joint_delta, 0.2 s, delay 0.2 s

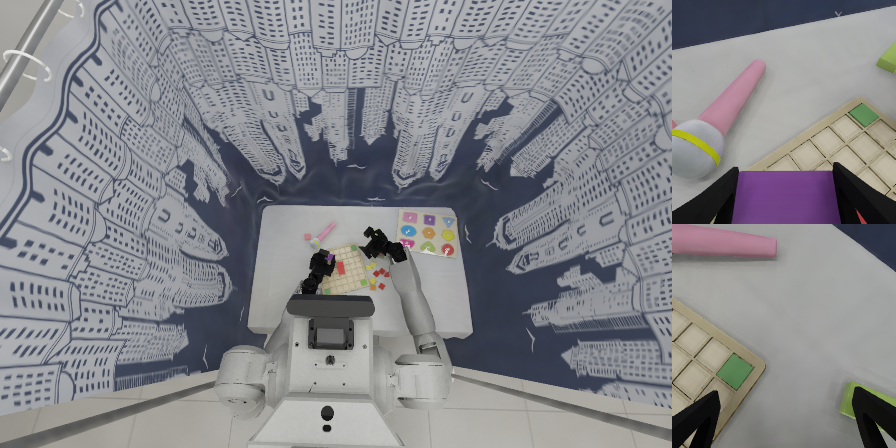R joints 3 -23 12 104 10 -39 47, 528 -135 68, 46 55 -69, 77 -63 1, 83. L joints -20 11 -22 -116 5 33 -6, 454 43 77, 81 -29 -51, -33 -94 1, 59. Camera 77 -16 1393, 37 2 -93, 3 -100 -1

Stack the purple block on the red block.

R510557450482493491430502 L489518450503479473518493
